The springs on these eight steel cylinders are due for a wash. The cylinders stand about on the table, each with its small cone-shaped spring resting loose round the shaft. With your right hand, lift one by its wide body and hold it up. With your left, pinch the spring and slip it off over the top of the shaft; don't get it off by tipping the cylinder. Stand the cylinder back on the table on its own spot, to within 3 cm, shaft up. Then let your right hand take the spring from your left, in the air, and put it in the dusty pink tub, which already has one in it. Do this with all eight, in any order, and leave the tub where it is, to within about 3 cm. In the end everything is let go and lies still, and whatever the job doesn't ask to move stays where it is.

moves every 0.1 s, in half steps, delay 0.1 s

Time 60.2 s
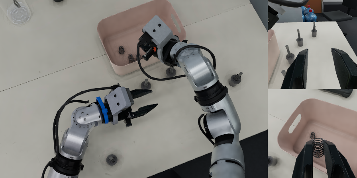C572 R502702349442562553569503573014e548683288 L511697307593518533534498406033e454701249

R520562536482552479490 L497504501
R516552528486538485490 L497504501
R511542523491528489490
R504526518498516493490
R498512512502508494490
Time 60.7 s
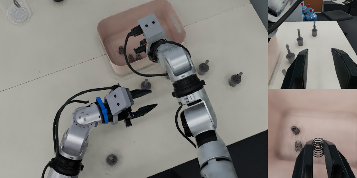C572 R505717355468576557589503546014e535681290 L511698307592518534535498406033e454701249

R496500511
R493494508
R494488506505498497535
R492484506505496497535
R503474503505496497525
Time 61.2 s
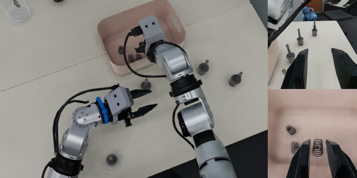C572 R505719356470576558590502544041e535681290 L511698307592518534535498406033e454701249

R514466503507496498507
R538446500511494499500
R554436495512492502500
R579424484516490503500
R591422474517488506500
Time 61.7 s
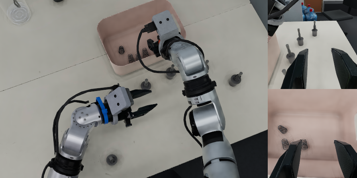C572 R518710356469572562590501544048e546683288 L511698307592518534535498406033e454701249

R604436459518488508500
R605450451520488511500
R601470443520488511500
R599480445521488511500e601510412
R595496443521488511500e589512399
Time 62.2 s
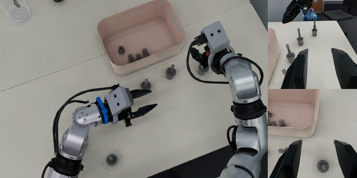C572 R546706344463565567588501548048e568687275 L511698307592518534535498406033e454701249

R593504443523490514500
R590516446523490514500
R595522450524494510500
R587534455521496507500
R579540459516496503500
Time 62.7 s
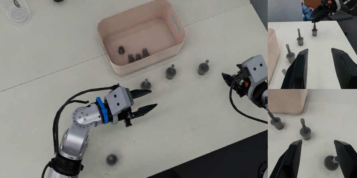C572 R567714330454553571585504552048e580691254 L511698307592518534535498406033e454701249

R561538470513496500500
R551540473509498499500
R534536482
R523530489
R512520496
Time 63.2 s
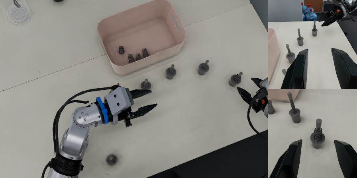C572 R577722325452547574585502553048e580694248 L511698307592519534535498406033e454701249

R505512497
R501506496
R502506494
R501504496
R501504496
R501504496
R501504496
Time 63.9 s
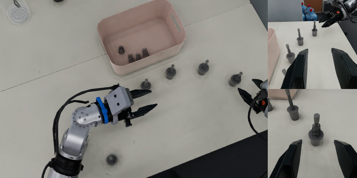C572 R577723325452548574584501554048e579694249 L511698307592519534535498406033e454701249

hold
hold
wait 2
R496510507
R490522516
R483536526501500503500
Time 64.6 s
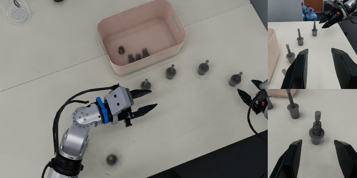C572 R576724326452548573584501554048e578695250 L511698307592519534535498406033e454701249

R480548529
R481548525
R485542520
R489532513
R490524511
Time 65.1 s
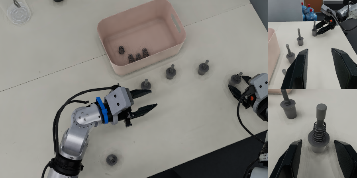C572 R572733332452547574584502554048e574697256 L511698307592519534535498406033e454701249

R493516508
R492512506
R492508504500498500463
R492504504500498500463
R492502504500498500477
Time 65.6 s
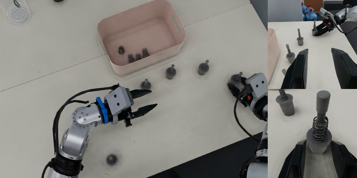C572 R572735332452548573584502554026e573698259 L511698307592519534535498406033e454701249

R494502504500498500487
R491492501500498500487
R489484501499498502487
R473470493501490503490
R459458490503486503490
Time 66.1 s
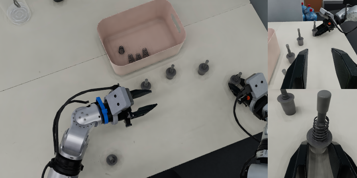C572 R571734331451550572583502555026e574698257 L511698307592519534535498406033e454701249

R432448483506476502490
R411446476503468503490
R389442467503458503490
R377440459503454503490
R370440452503452503490
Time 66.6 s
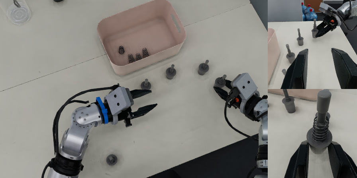C572 R553724325435549558568502574026e576697252 L511698307592519534535498406033e454701249

R371440450503452503490
R385448453501456503490
R396454457501462503490
R415460465501468503490 L517508506
R429466472501474503490 L533514513
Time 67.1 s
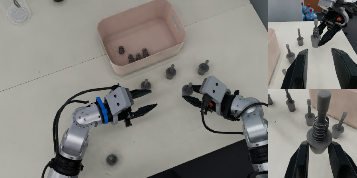C572 R529714315420548536541502591026e577696254 L511698307592519534535498406033e455701249

R451474482501482503490 L537516517500498500500
R463480485501486503490 L533512515
R479486493501494503490 L520506509
R490490499 L511500506
R496492501 L503496503
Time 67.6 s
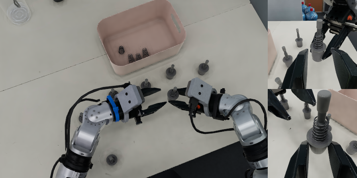C572 R522712312417548528533502594026e576695257 L517701310592519535536497407033e459702251

R495492503 L504496501
R495490503 L504496501
R496492501 L504496501
R497492501 L502496501
R499494502
R499496502
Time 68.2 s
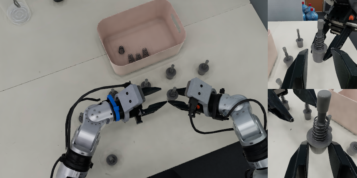C572 R522711312417548528533502594026e576695257 L517701310592519535536498407033e459702251

R499496502
hold
hold
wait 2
L515504505503500497500
L528508510504500495500
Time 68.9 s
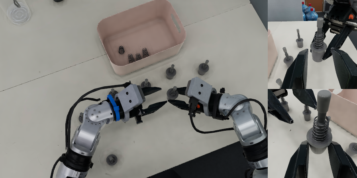C572 R522711313417547529533502594026e576695257 L518701310592518535535499406033e460702251

L533512513
L527516513503498499500
L520512511
L513510506
L507506504499500502476
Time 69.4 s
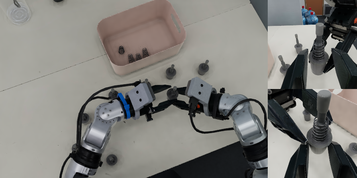C572 R522711313417547529533502594026e576695257 L524702312592515535536500407033e464702253

L506504502500500500476
L504504501500500500487
L502504501500500500492
L502492501500500500492
L503482499497500501493
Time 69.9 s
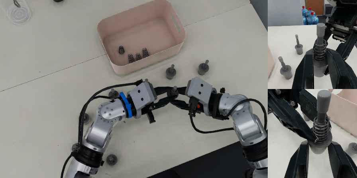C572 R522711313417547529534501594026e576695257 L525702313592515535536500407017e464701254

L501462498
L501442498
L501434498
L499438497
L499452497
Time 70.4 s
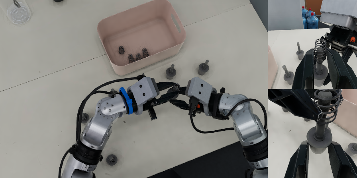C572 R522711313417547529533501594026e576695257 L525691313592516535535501406017e463698256

L496466499
R511506504500504500490 L479480493
R524510510500508500490 L462484487
R550520521501518498490 L439496480501504496490
R568526529501526498490 L425510477500508494490
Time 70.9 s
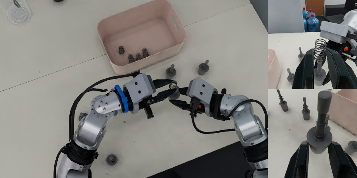C572 R525712314417547531537502593026e577695255 L520686311592516535535500406017e461697257

R592536539501534498490 L437530487502514488490
R609540547501540498490 L456544498503520484490
R624546552501546496490 L475552511501518485490
R631550550501548496490 L484556516501514492490
R630548548501548496490 L494542511500510494490
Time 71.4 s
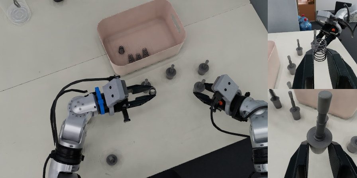C572 R546721323430547554562503578026e577697252 L511695310597507523524498403017e457699253

R625546544499544496490 L495528509501506498490
R605540539501538496490 L497514503
R591538531499532496490 L497508501
R567534520499524496490
R551532513499518496490
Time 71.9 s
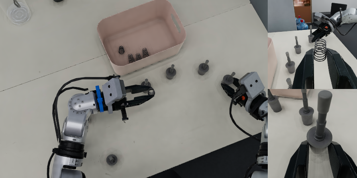C572 R567731331447548570581503559026e575698255 L510698311598506521521499402017e458698255

R534526507499510496490
R524524504499506497490
R515516501
R509512499
R505508497
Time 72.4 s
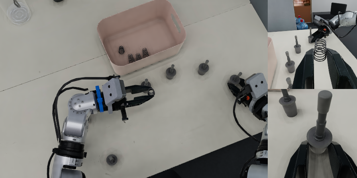C572 R571735332451548573584503554026e573698258 L510699311598506521521498402017e458698255

R504506499
R503502499499500496528
R503502499499500497528
R505494491499500497519
R512490483
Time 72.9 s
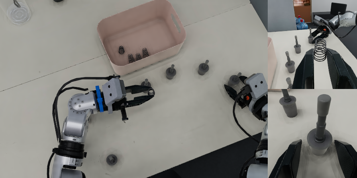C572 R571735332451548573584502555051e574698257 L510699311598506521521498402017e458698255

R511470474501496498500
R506454468502492501500
R494444466506486502500
R481440468507482504500
R470444471509478505500
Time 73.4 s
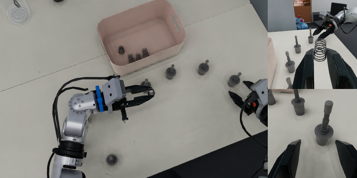C572 R571727324446546570580502560051e577696250 L510699311598506521521498402017e458698255

R465448473509476505500
R457454477509474505500
R455458478507474504500
R448460480506472506500
R444462479506470508500
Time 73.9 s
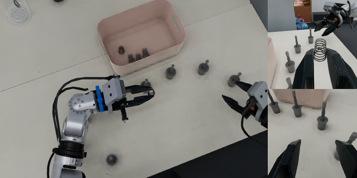C572 R561717320431539561566501575051e579695247 L510699311598506521521498402017e458698255

R429460478507464511500
R417456478509458511500
R401450480508450513473
R391448480508446515473
R387448479505444516484
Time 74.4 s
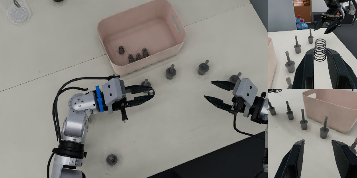C572 R541706316411526536538500593027e577695252 L510699311598506521521498402017e458698255

R387452477503446516500
R400458477501452515500
R413464477497456514500
R429474480496466511500
R438482483495474509500e487490533
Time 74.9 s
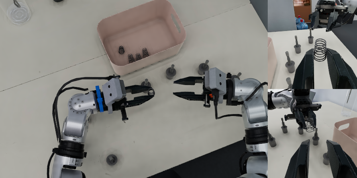C572 R519695313401514502502498600025e573695264 L510699311598506521521498402017e458698255

R453492489496484505500e493490521
R465496492497492503500
R482498498
R490498499
R496498499
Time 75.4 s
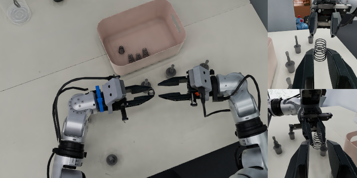C572 R513694311401512495495500600025e571694268 L510699311598506521521498402017e458698255

R498496499
R498496499
hold
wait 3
R489502501
R477506501503500499500
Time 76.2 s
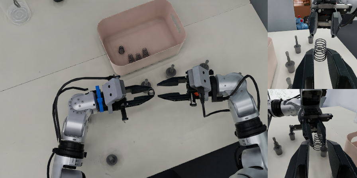C572 R512694311401511495495500600025e570695268 L510699311598506521521498402017e458698255

R473508499
R475512498
R482510498
R485508499
R492506499
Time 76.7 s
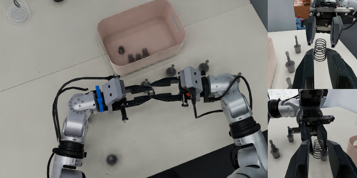C572 R507695311401511495495499600025e569696269 L510699311598506521521498402017e458698255

R492506499
R496504499501498498482
R500504500501498498482
R503504499501500498491
R502504501501500498493
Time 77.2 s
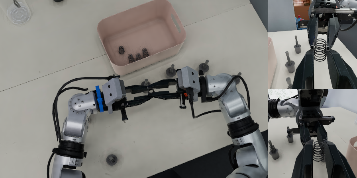C572 R506695311401511495494499600015e568696269 L510699311598506521521498402017e458698255

R502504501501500498493 L498500499501500498518
R502504501501500498493 L498500499500500500518
R504498512502506494490 L482498496500498500513
R508492522501512492490 L467498491
R497492547499524483490 L436492483499492502500
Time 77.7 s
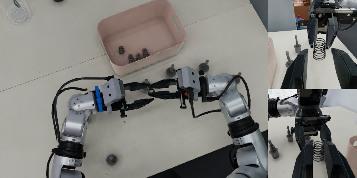C572 R507695312401514497497499600014e568695270 L508698311598506521521499402034e456698252

R486492567499534478490 L412488475499486504500
R471502585496546469490 L387480466497480508500
R466512594491554463490 L381474460497478508500
R464522595486558461490 L384474461497476508500
R464530594481560462490 L396474465498478506500
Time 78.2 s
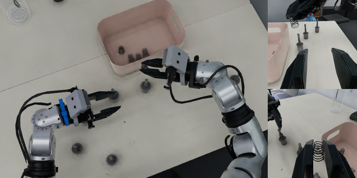C572 R500693330410534528530498595014e562690279 L483696304593514535536498407034e444698242

R469546585477562463490 L414478473499482504500
R476556578474564459490 L425482479499484504500
R485566564472564463490 L446488486499486502500
R493572552472564465490 L458492488499490502500
R501572540474556470490 L475496492498494499500
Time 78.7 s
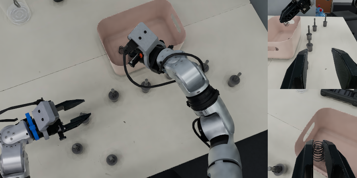C572 R491703345441561553569502573014e543685288 L469693300588517545545498411034e438695234

R506564534477550475490 L484498497
R506554525483538482490 L490502499
R502548520488528485490 L490502499
R501528517497516491490 L490502499
R497516514500508494490 L490502499
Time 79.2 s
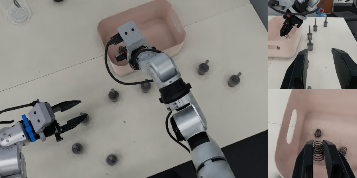C572 R491716349465575556586502551014e530682288 L468693299588517545546498411034e437695233

R497502509 L494502500
R494496506 L496502501
R492490506505498497535
R492486504505498497535
R491474501509494499525
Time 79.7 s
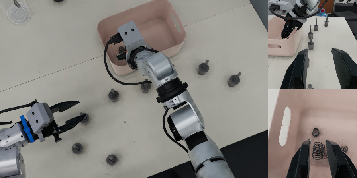C572 R492718350467576556587502549041e529682288 L467693299587517546547497412034e437694233

R488462498512492502507
R488444485521486507500 Le493492496
R491434476526482511500 Le493492496
R493420453532476517500
R491414434535474520500 L504500499
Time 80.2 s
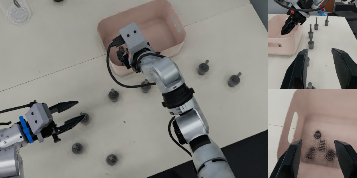C572 R492710347457566561583502556048e534689285 L467693299587517546547497412034e436694232

R492432411535476520500
R492448398533478520500
R489488393525482515500
R486516392517484512500e546556427
R479546404511486506500e549546428
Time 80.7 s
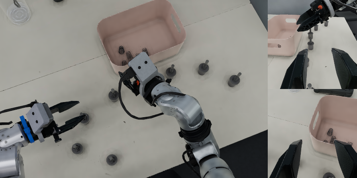C572 R493706326443549566576501565048e543703273 L467693299587517546547497412034e436694232

R472560413505484504500
R469562437504488501500
R474560458504492499500
R477548475503494499500
R482540485
